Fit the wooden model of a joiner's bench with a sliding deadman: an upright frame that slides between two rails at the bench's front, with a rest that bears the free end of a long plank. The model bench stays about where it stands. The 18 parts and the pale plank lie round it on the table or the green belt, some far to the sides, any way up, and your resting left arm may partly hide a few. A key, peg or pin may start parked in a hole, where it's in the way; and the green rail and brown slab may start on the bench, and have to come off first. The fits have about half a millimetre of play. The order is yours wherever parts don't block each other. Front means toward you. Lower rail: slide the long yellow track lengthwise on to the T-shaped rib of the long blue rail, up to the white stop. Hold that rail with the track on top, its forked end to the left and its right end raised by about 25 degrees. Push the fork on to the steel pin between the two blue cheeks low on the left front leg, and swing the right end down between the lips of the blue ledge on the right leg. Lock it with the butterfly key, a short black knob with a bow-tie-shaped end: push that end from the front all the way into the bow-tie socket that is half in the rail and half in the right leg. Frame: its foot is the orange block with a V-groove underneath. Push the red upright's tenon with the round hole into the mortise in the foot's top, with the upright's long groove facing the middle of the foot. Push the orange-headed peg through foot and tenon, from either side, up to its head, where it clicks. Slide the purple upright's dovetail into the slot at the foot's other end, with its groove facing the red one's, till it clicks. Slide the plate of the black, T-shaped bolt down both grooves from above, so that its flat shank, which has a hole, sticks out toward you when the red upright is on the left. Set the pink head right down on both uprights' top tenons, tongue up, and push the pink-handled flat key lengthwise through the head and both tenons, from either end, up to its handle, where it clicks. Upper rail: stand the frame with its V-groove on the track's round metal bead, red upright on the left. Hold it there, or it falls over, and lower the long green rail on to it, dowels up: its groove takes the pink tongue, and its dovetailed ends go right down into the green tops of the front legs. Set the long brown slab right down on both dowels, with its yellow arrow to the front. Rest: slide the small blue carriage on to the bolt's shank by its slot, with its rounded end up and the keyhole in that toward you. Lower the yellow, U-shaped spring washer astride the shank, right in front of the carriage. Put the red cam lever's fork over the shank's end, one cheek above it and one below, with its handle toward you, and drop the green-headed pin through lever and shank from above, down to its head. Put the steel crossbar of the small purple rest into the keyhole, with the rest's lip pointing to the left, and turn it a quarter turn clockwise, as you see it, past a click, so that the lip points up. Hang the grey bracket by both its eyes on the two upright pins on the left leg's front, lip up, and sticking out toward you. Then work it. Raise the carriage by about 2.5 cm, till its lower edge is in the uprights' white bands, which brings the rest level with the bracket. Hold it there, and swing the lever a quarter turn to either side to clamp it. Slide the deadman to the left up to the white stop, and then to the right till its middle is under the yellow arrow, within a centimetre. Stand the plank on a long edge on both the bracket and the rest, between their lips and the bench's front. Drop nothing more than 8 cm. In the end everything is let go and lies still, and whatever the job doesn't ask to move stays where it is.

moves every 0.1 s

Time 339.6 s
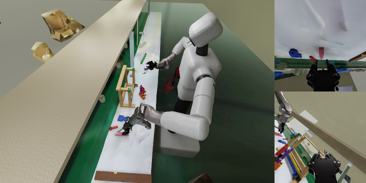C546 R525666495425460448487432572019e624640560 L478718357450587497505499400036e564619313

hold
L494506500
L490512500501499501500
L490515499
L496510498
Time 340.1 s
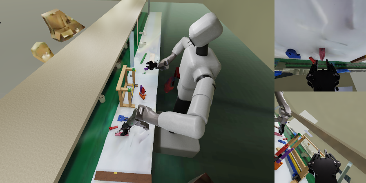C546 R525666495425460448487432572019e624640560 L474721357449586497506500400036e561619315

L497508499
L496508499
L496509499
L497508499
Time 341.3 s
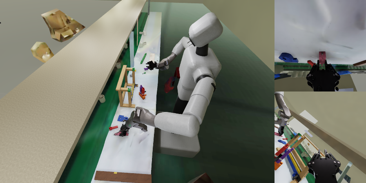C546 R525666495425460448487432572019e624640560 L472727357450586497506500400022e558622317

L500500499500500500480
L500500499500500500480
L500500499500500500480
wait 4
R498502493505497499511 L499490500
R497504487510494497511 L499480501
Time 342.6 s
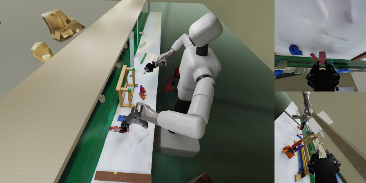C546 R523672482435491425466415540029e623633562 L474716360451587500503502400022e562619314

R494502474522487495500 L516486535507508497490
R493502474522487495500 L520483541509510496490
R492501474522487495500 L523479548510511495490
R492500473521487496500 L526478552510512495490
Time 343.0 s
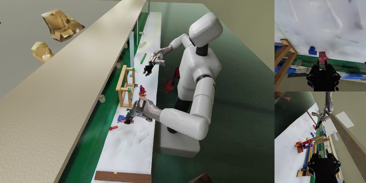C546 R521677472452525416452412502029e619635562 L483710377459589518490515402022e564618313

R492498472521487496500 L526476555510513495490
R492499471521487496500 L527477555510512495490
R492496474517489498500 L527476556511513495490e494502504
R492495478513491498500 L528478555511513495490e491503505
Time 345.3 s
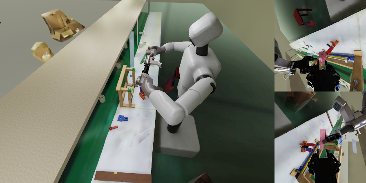C546 R517681455473559424449424460029e598650555 L520683447508573568453563439022e545618329

R496505492
R498505494
R497506494
R497506493
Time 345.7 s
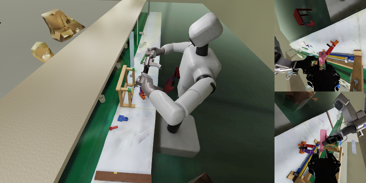C546 R516683453473558423450423459029e596652553 L520683447508573568453563439022e545618329

R497505494
R498505494
R498505495
R498505495
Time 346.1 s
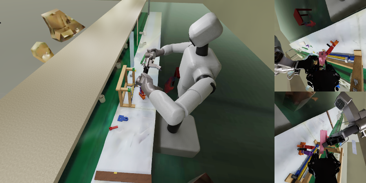C546 R515684450473558423450423459029e595653552 L520683447508573568453563439022e545618329

R498503497
R499502499
R499501500500501500470
R499501500500501500470
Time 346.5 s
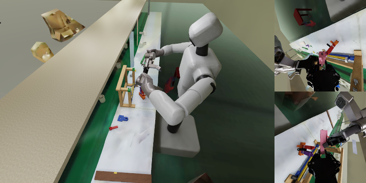C546 R514685450473558424450424460017e595654551 L520682447508572568453563439022e545618329

R500500499500500500483
R500499499500500500485
R500500499500500500485
R500499499500500500485
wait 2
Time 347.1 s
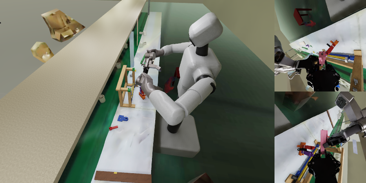C546 R514685450473559424449424459016e594654551 L520682447508572568453563439022e545618329

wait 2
R496500504
R491501508
R488502511
R487502512
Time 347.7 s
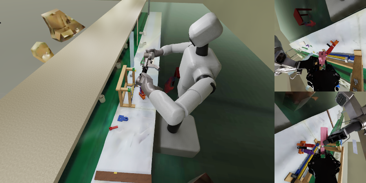C546 R512686452473559424450424459016e594653551 L520682447508572568453563439022e545618329

R487502512
R487502513
R487502513
R487502513
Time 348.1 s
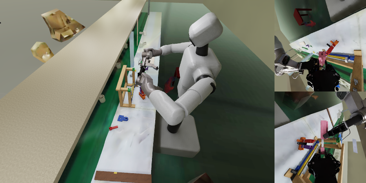C546 R507686457473559424450424459016e593653551 L520682447508572568453563439022e545618329

R487502512
R488502512
R489501511
R490501510
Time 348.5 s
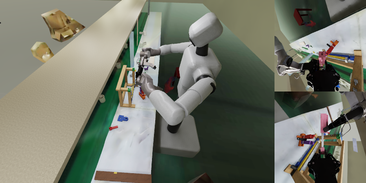C546 R503687461473559424450424459016e591653550 L520682447508572568453563439022e545618329

R492501508
R495501505
R496501504
R495501505
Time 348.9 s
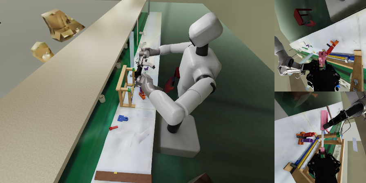C546 R501687462473559424450424460016e590653550 L520682447508572568453563439022e545618329

R494501507
R494501507
R496501504
R498501502
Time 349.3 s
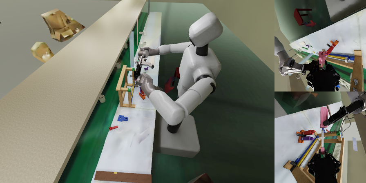C546 R499687464473558424450424460016e590653550 L520682447508572568453563439022e545618329

hold
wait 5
R501490512501501500490
R503480524501502499490
R503467541502503499490 L498501504497502505490
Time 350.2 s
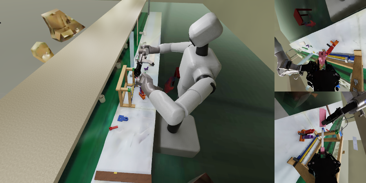C546 R501683470473560424447425460016e592649552 L520683447508573568452562438022e545618330

R505460551503503498490 L495502508495505510490
R503462548503503499490 L493501514492508516490
R501468540502503499490 L491501517489510520490
R501479527502503499490 L492500519488512522490
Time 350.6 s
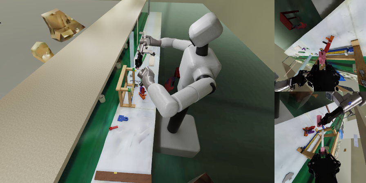C546 R503669487473563427444428459016e596641557 L517685452496582557433540438022e539614338

R500485519 L492501519488512522490
R501493509 L493501517490510519490
R500498504 L494502515491509517490
Re501491503 L494502512492507515490
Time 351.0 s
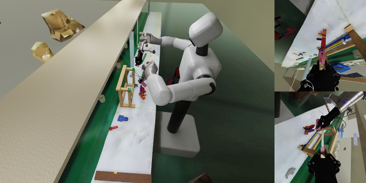C546 R503667490472563428444428459016e597639558 L513685458480587546418511444022e534609349

Re501490503 L496502510493506512490
R499499503 L497507506495504508490
R499499502 L499512503498502504490
L499512500e498511502
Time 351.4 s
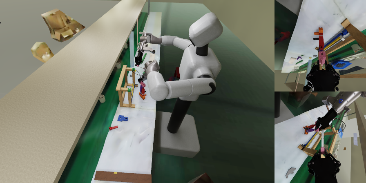C546 R503667490472563428444428459016e598637559 L512688460474587542414499448022e532608354

L500510499
L500505500
hold
hold
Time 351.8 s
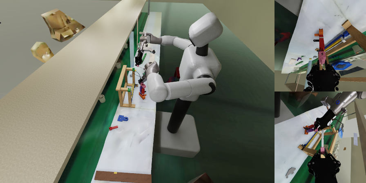C546 R503667490472563428444428459016e598637559 L513690460474587542414500448022e532611354

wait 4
L499501500
L499503500499501500490
L500503500
L501503500
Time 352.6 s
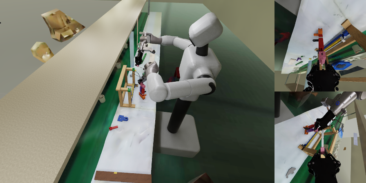C546 R503667490471563428443428459016e598637559 L512691460474587542414499449022e532611355

L501504500
L501505500
L501504500
L502504500
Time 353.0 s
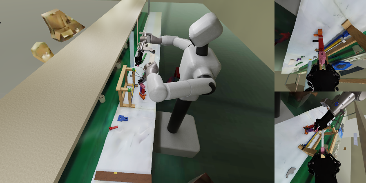C546 R503667490471563428443428459016e598637559 L512692460474587542414499449022e531612355

L501506500
L501508499
L502507499
L502507500
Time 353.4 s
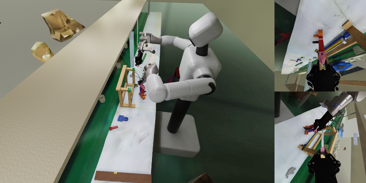C546 R503667490471563428443428459016e598637559 L512694460474587542414499449022e531613355

L501508500
L501507499
L501505499
L501504500
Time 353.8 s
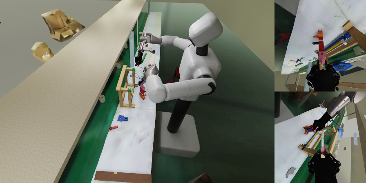C546 R503667490471563428443428459016e598637559 L512696460474587542414499449022e531614355

L501505500
L502505500
L501503500
L500500500
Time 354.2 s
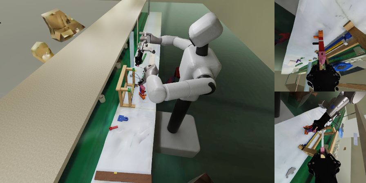C546 R503667490471563428443428459016e598637559 L512696461474587542414499449022e531614356

hold
hold
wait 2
L501500500500500500514
L501500500500500500511
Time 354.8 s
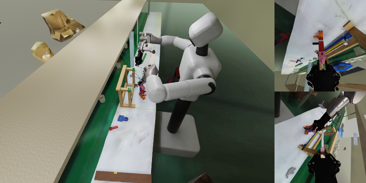C546 R503667490471563428443428459016e598637559 L512696461474587542414499449026e531614356

L500500500500500500509
hold
hold
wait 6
R502502500498505496490
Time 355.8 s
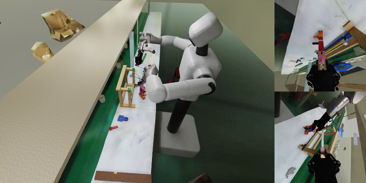C546 R503667490471563428442429461016e598637559 L512696461474587542414499449031e531614356

R504505501496510492490
R509509502494515486490
R511512503493519482490
R512513503493520482490
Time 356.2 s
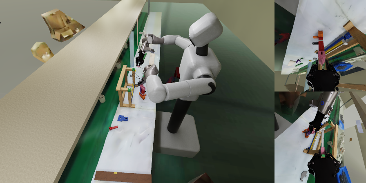C546 R505670492466563430422440484016e604635561 L512696461474587542414499449031e531614356

R513513503493520482490
R513514503492520482490
R512514503492520482490
R512516502492520482490
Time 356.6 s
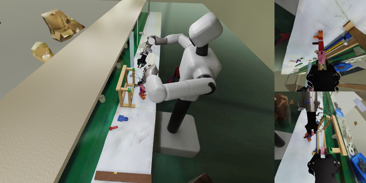C546 R509674493462563433409463517016e612632562 L512696461474587542414499449031e531614356

R512516501492521483490
R511520500493521488490
R510523499493521492490
R505526494498513506490
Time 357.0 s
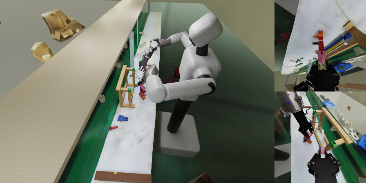C546 R510681494448561440416476548016e618629563 L512696461474587542414499449031e531614356

R498526491505504520490
R497523487507497524490
R496519488508494524490
R493515488508492524490
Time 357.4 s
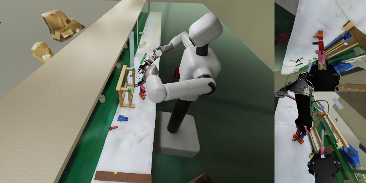C546 R507688491430544444430441541016e620630563 L512696461474587542414499449031e531614356

R492515488508492523490
R491513490509492524490
R492513489509491524490
R490513490509491524490
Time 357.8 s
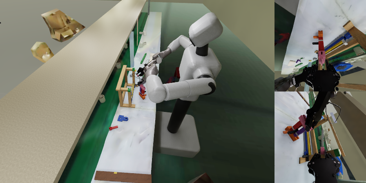C546 R502691487425525439454414522016e615638561 L512696461474587542414499449031e531614356

R490513490509492524490
R489512490509492524490
R489511490509491524490
R490510492508493520490
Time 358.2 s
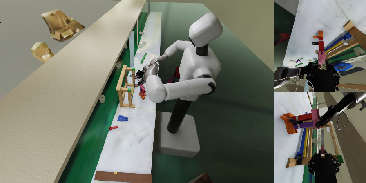C546 R498695484427507432486401505015e609649557 L512696461474587542414499449031e531614356

R491508494506495516490
R493504495504496511490
R495503496503498507490
R498501497501499504490
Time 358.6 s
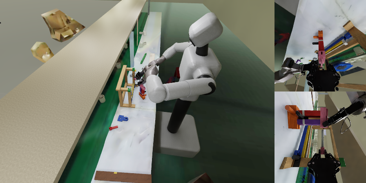C546 R496697482430500429500400499015e605653555 L512696461474587542414499449031e531614356

R499500498
hold
R500500498
R500499498
R500499497
R500499497
R500499497
R500499497
R500499497
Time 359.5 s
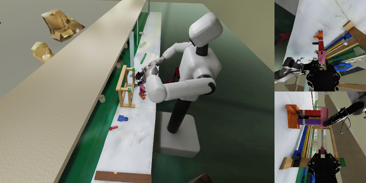C546 R496697482430500429501400500016e605654554 L512696461474587542414499449031e531614356

hold
hold
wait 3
L502502498
L503504497
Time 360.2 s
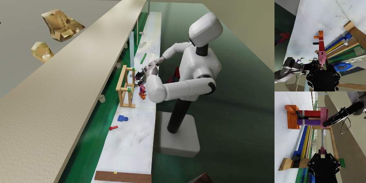C546 R496697482430500429501400500016e604654554 L512697461474587542414499449031e531614356

L501503497
L500502498
L499501498500500500469
L499501499500500500469
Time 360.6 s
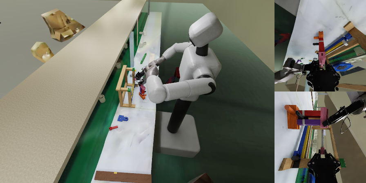C546 R496697482430500429501400500016e604654554 L513697460474587542414499449022e531614355

L500501499500500500480
L500501499500500500480
L500501499500500500480
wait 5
R501500499500499500490
R503500498500497500490
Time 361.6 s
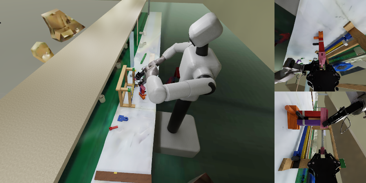C546 R497697481431500428501400499016e604654554 L512697460474587542414499449022e531614355

R502500498
R501501500
R501501499
R502501499
